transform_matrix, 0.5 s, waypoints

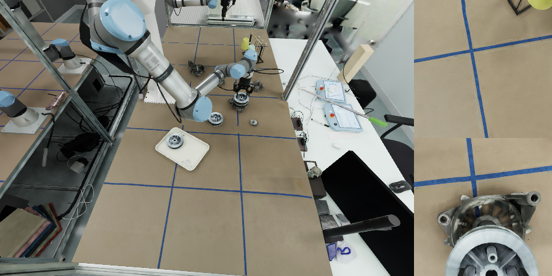R 614 -140 125, 0 0 -100, 99 -13 0, 63. L 476 779 256, 1 1 -100, -18 -98 -1, 87. Camera 406 -1131 1004, -2 57 -82, 100 5 1
right matrix: 0.135 0.991 -0.001 0.614 0.991 -0.135 0.000 -0.140 0.000 -0.001 -1.000 0.125; gripper: 0.063
left matrix: 0.984 -0.178 0.014 0.476 -0.178 -0.984 0.012 0.779 0.012 -0.015 -1.000 0.256; gripper: 0.087

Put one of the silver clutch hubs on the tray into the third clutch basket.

right matrix: 0.141 0.990 0.000 0.615 0.990 -0.141 0.001 -0.116 0.001 0.000 -1.000 0.124; gripper: 0.022
